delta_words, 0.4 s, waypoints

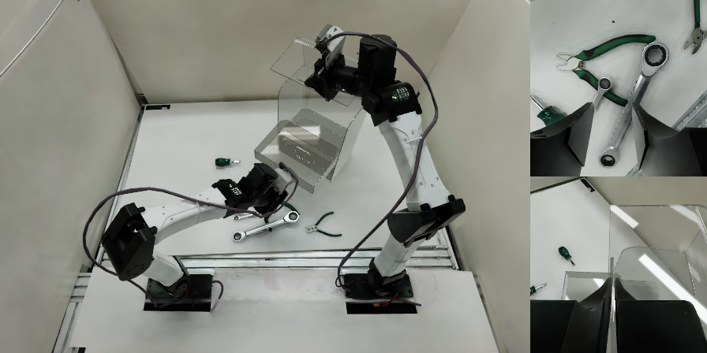R 97 509 599, -73 25 63, 61 -19 77, 3. L -7 835 416, 46 77 44, 65 4 -76, 40. Camera 956, -2 85 53, 100 3 0

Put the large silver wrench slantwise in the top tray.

R tipaway 0 close 3 L left 28 down 25 near 31 tipnear 4 cw 13 tipleft 5 open 4
